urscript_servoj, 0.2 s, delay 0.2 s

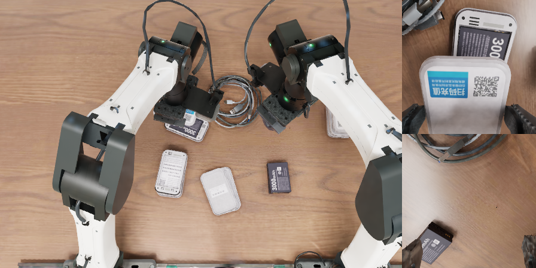R joints 20 109 89 -70 -3 -22, 336 -127 117, -1 4 -100, 66 -75 -3, 79. L joints -21 118 92 -62 1 85, 371 103 73, 3 -2 -100, -96 29 -3, 60. Camera 26 38 890, 33 2 -95, 0 -100 -2
servoj([0.3450, 1.9024, 1.5521, -1.2141, -0.0469, -0.3913]) # right
rq_move(46) # right
servoj([-0.3748, 2.0642, 1.6043, -1.0759, 0.0189, 1.4915]) # left
rq_move(98) # left

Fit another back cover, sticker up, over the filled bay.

servoj([0.3426, 1.9326, 1.5576, -1.2166, -0.0176, -0.4052]) # right
rq_move(48) # right
servoj([-0.4123, 2.1307, 1.6025, -1.0668, 0.0068, 1.5212]) # left
rq_move(113) # left
